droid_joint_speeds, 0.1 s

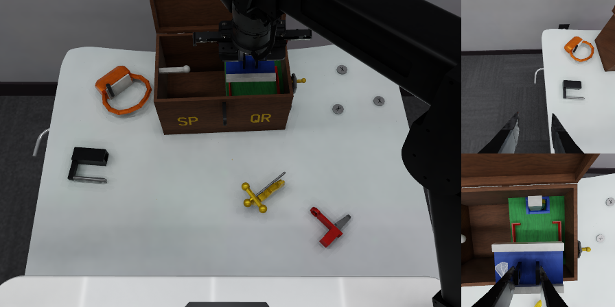R joints 36 125 115 -64 13 35, 421 -51 176, 32 -3 -95, -3 -100 2, 25. L joints 39 45 42 -47 29 30, 232 373 242, 71 -4 -71, -5 -100 0, 33. Camera 5 2 691, 43 -2 -90, -5 -100 0

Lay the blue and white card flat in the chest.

[-0.04, -0.05, -0.35, 0.37, -0.02, -0.06, 0.85, 0.00, 0.00, 0.00, 0.00, 0.00, 0.00, 0.61]
